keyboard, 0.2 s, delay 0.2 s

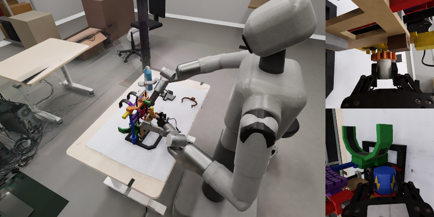R -103 741 761, -54 68 -49, 30 71 64, 32. L -22 743 709, -35 32 88, 23 -88 41, 22. Camera 844, 0 69 72, 100 0 0

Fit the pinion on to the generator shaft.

R> x9 L> a2 w1 x6
